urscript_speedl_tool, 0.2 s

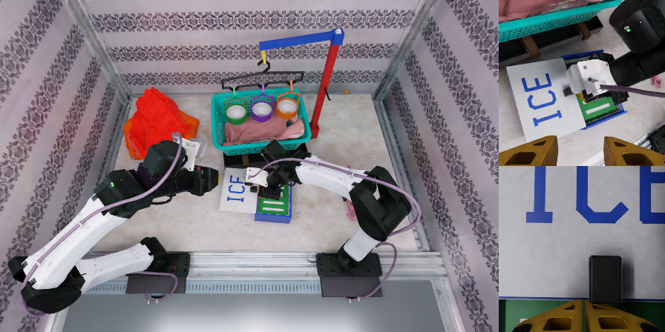R 24 865 392, -47 88 2, 9 3 100, 0. L -109 640 340, 58 65 49, 81 -42 -40, 26. Camera 945, -1 87 50, 100 2 0

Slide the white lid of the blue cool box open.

speedl(in_tool([0.004, 0.002, 0.003, -0.03, 0.00, 0.00]), a=5) # right
rq_move(255) # right
speedl(in_tool([0.000, 0.000, 0.000, 0.00, 0.00, 0.00]), a=5) # left
rq_move(185) # left
